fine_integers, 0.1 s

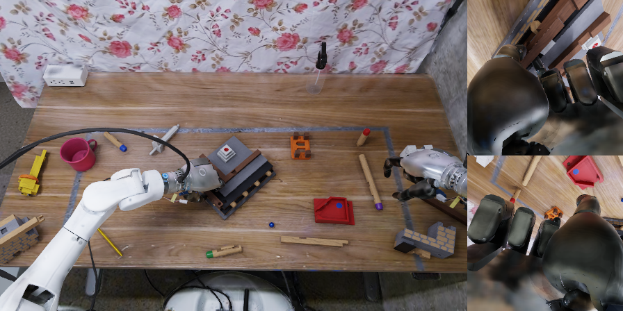R 468 -383 272, -3 26 -96, -99 -11 0, 40, tips 0 -147 240, -1 -199 241, 9 -150 145, 31 -152 139, 49 -153 126. L 519 69 74, 6 -5 -100, 71 -70 8, 12, tips -29 161 222, -30 185 221, -17 159 128, 3 163 122, 21 171 111. Camera 109 -12 1041, 49 1 -87, 2 -100 0
46815,-38287,27177,-21994,19642,2950,4035,-43,-14701,24007,-63,-19892,24148,906,-14958,14495,3063,-15235,13863,4944,-15255,12595,51898,6885,7355,28335,11907,640,1222,-2886,16063,22165,-2996,18475,22136,-1704,15870,12793,311,16256,12222,2057,17093,11079

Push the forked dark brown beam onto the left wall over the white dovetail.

46816,-38283,27194,-22000,19654,2936,3973,-44,-14701,24007,-71,-19916,24152,907,-14956,14497,3063,-15235,13863,4944,-15255,12595,52223,6718,7343,28339,11924,582,0,-2887,16049,22173,-2990,18459,22129,-1704,15870,12793,311,16255,12222,2057,17093,11079
